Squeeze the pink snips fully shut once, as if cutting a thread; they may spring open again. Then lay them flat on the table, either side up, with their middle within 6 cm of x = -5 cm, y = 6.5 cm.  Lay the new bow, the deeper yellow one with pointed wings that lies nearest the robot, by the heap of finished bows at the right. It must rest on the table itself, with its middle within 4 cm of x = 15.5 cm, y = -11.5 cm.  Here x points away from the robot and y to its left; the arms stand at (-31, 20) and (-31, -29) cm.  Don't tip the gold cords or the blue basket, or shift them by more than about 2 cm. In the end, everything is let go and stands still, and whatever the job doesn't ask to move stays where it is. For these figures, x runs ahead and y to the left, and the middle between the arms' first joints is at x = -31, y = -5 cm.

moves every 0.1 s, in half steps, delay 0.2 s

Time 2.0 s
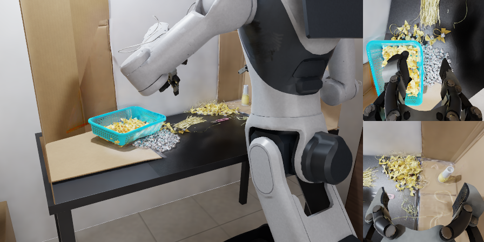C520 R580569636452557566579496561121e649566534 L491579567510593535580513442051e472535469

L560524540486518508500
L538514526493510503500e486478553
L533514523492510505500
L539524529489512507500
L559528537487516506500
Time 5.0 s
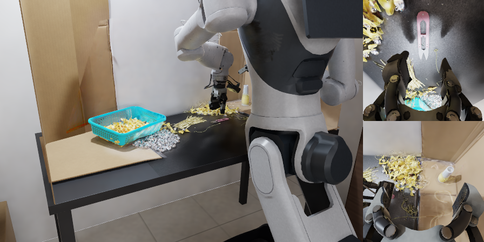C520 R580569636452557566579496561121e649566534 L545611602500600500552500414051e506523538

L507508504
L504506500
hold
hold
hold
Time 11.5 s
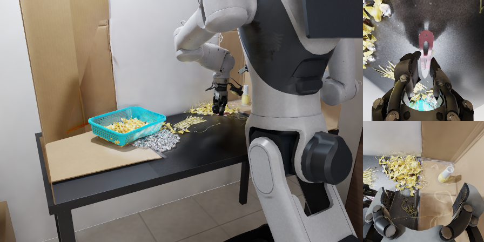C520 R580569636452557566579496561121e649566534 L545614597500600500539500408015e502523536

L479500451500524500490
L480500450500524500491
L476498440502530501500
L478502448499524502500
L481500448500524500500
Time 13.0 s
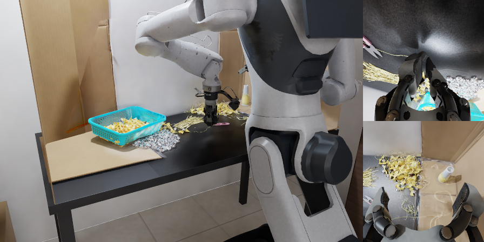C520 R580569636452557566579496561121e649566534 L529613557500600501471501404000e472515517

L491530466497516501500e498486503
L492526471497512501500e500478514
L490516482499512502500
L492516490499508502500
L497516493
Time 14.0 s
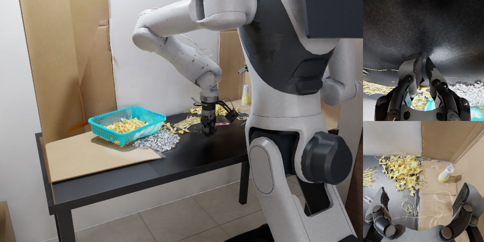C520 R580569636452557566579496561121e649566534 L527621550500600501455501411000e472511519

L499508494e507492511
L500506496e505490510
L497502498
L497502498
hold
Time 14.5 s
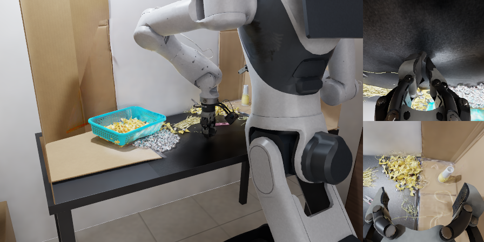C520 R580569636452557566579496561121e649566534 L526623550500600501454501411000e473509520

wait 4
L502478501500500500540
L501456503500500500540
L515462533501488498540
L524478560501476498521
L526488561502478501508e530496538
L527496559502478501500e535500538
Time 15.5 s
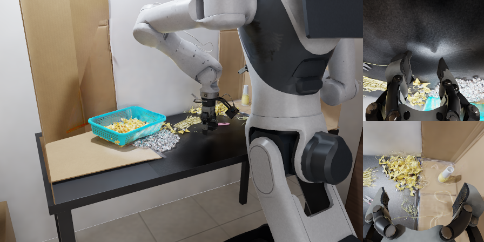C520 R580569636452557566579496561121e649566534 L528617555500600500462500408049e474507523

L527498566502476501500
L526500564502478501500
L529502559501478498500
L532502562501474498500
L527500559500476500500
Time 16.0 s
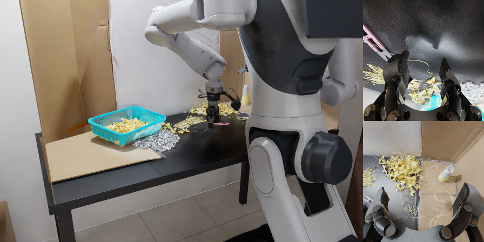C520 R580569636452557566579496561121e649566534 L534616570499600500482500402050e483509531

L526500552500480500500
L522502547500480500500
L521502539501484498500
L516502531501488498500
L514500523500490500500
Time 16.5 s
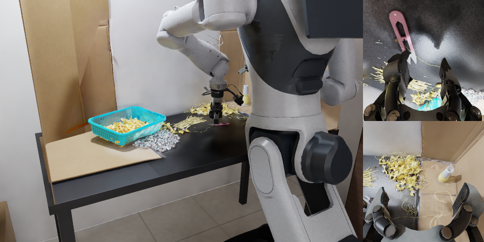C520 R580569636452557566579496561121e649566534 L540617583499600501501501400050e492512536

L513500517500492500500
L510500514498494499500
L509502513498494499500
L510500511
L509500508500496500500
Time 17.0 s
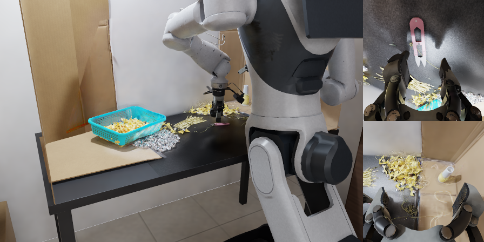C520 R580569636452557566579496561121e649566534 L542617588499600500508500400050e496513538

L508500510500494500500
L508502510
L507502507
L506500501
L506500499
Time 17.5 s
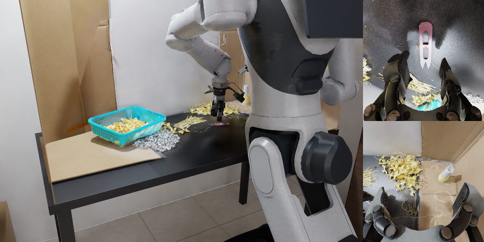C520 R580569636452557566579496561121e649566534 L543617591499600500511501401050e499514539

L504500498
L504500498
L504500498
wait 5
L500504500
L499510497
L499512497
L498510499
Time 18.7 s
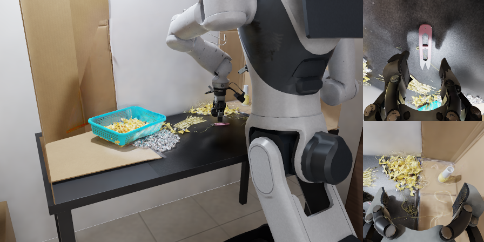C520 R580569636452557566579496561121e649566534 L543617590500600500511500401050e499515539

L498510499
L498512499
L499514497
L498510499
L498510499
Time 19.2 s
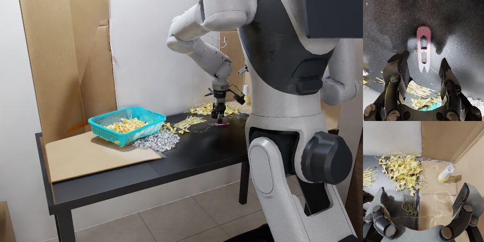C520 R580569636452557566579496561121e649566534 L543620590500600500511500401050e500516539

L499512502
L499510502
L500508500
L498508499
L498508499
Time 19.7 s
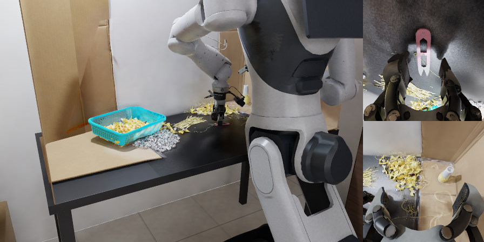C520 R580569636452557566579496561121e649566534 L543622590500600500511500401050e501517539

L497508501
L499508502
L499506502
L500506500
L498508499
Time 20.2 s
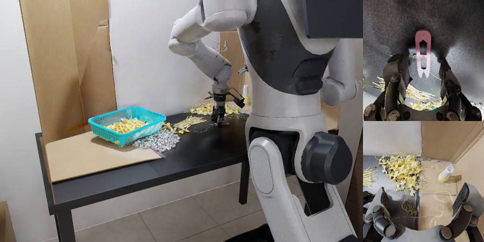C520 R580569636452557566579496561121e649566534 L543624590500600500511500401050e501518539

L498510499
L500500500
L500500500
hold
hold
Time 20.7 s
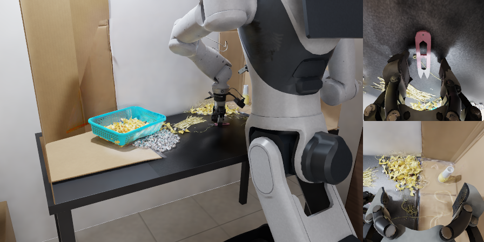C520 R580569636452557566579496561121e649566534 L544623590500600500511500401050e501518539

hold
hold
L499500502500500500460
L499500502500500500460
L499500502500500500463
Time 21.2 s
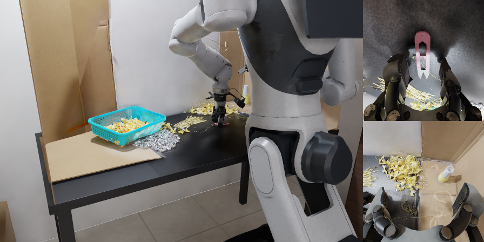C520 R580569636452557566579496561121e649566534 L544623590500600500511500401037e501518539

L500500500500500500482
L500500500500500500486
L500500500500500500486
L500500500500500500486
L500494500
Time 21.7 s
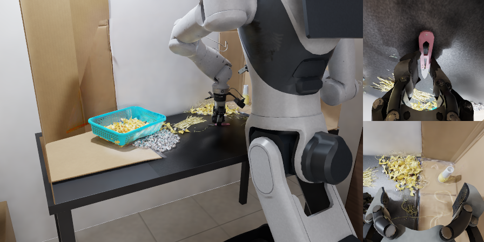C520 R580569636452557566579496561121e649566534 L544623590499600500511500401015e501518539

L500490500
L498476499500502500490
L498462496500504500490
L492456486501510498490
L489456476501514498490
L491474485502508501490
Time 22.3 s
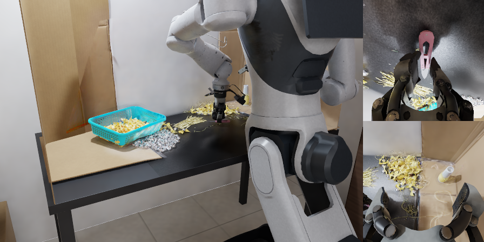C520 R580569636452557566579496561121e649566534 L543617588500600500507500400015e498515539

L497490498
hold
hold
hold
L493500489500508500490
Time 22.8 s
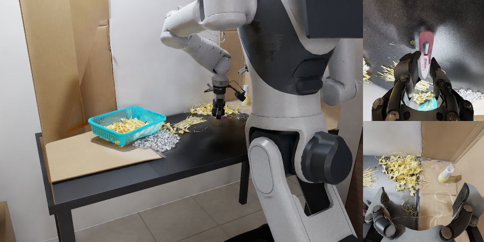C520 R580569636452557566579496561121e649566534 L542614586500600500504500400015e493511537

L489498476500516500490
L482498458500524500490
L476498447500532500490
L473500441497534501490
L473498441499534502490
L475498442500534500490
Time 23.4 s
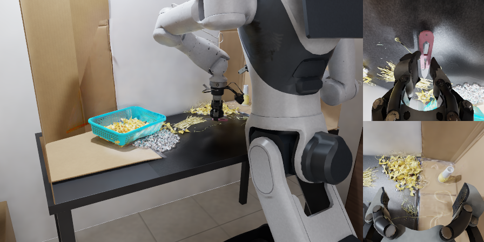C520 R580569636452557566579496561121e649566534 L538613576500600500480500402015e486508533

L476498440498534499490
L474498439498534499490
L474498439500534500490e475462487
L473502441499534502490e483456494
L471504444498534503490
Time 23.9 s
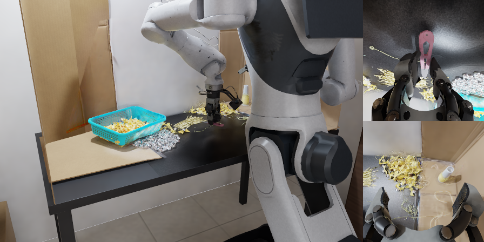C520 R580569636452557566579496561121e649566534 L532612561501600501450501413015e478504528

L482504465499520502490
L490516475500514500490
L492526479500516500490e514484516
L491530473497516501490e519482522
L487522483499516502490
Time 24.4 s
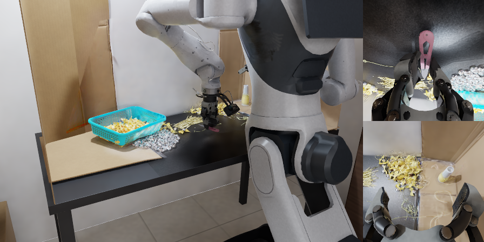C520 R580569636452557566579496561121e649566534 L528616553501600501434501425015e476499527

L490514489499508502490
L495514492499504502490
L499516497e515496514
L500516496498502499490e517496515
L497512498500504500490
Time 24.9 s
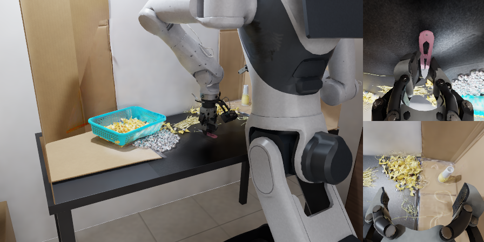C520 R580569636452557566579496561121e649566534 L527620551500600501428501430015e478498529

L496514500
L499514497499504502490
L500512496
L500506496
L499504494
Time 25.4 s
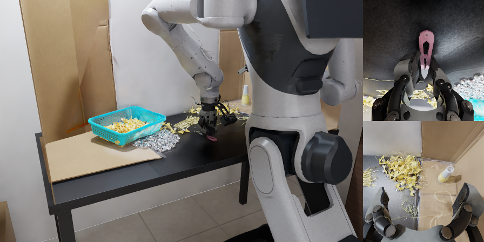C520 R580569636452557566579496561121e649566534 L526622551499600501426500433015e480498531

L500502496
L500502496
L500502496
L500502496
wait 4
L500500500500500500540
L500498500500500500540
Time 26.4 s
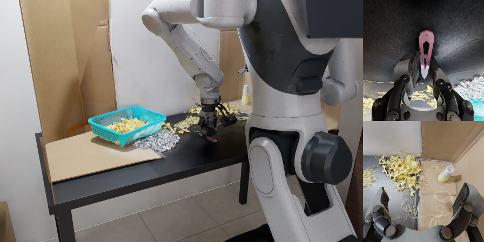C520 R580569636452557566579496561121e649566534 L526623550499600501426500433015e480498531

L500496500500500500540
L499494502500500500521
L494476506500500500508
L492460509
L471466527501506498500e496454500
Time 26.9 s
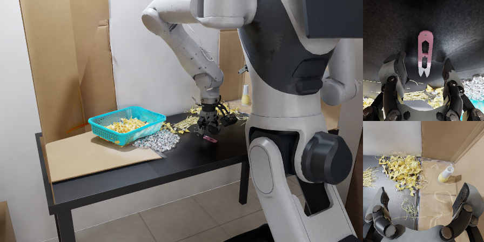C520 R580569636452557566579496561121e649566534 L526621550499600500426500433063e480496531

L450480542501512498500e500458500
L433488550502512504500
L438494546503508502500
L447500540502506501500
L455500531501506503500
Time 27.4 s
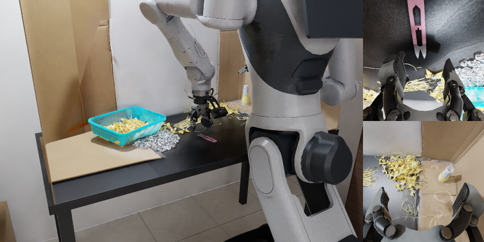C520 R580569636452557566579496561121e649566534 L516616558501600501420501440063e479489531

L464500527
L472500522502504501500
L479500518
L484498514500502500500
L485498512
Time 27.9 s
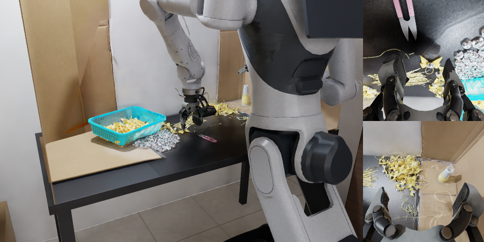C520 R580569636452557566579496561121e649566534 L508617563500600501418500443063e480487531

L484498514502502501500
L488500511
L489500510500502500500
L489498510
L489498510500502500500
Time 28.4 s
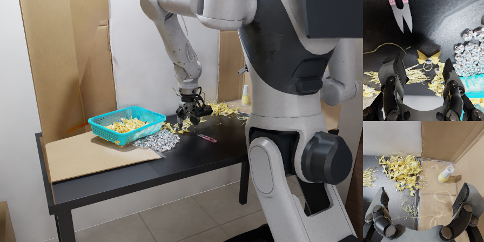C520 R580569636452557566579496561121e649566534 L505617565500600501417501444063e480487531

L492498509
L494498506
L498498503
hold
hold
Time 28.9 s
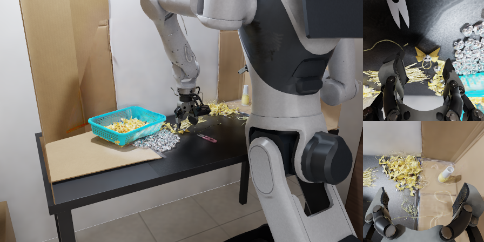C520 R580569636452557566579496561121e649566534 L503617566500600500416501445063e480487531

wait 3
L498504499
L498508496502502501500
L497512493
L498512492497502501500
L497512493
L499514494
L500514493500502500500
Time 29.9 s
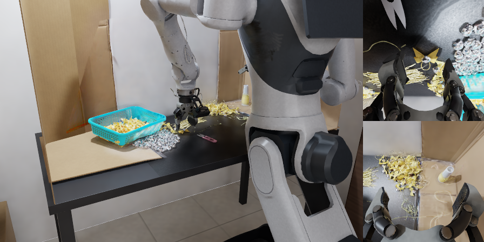C520 R580569636452557566579496561121e649566534 L502619566500600501416500446063e480488532

L499512494
L498512496
L499514497
L501510498
L501506498
